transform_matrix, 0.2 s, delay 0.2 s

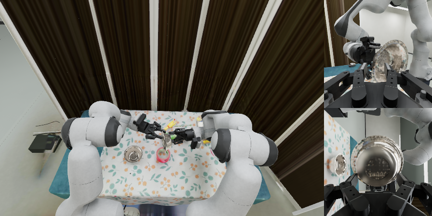R 449 -45 241, -25 97 0, 0 0 100, 82. L 471 0 245, -34 -94 0, -94 34 0, 38. Camera -123 -19 1113, 69 3 -73, 7 -100 3
right matrix: -0.968 0.003 -0.249 0.449 -0.249 0.000 0.968 -0.045 0.003 1.000 0.000 0.241; gripper: 0.082
left matrix: 0.006 -0.942 -0.337 0.471 0.001 0.337 -0.942 0.000 1.000 0.005 0.003 0.245; gripper: 0.038

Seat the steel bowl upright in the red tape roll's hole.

right matrix: -0.968 0.005 -0.252 0.448 -0.252 0.002 0.968 -0.045 0.005 1.000 -0.001 0.241; gripper: 0.068
left matrix: -0.002 -0.943 -0.331 0.471 0.000 0.331 -0.943 -0.004 1.000 -0.002 -0.001 0.244; gripper: 0.000
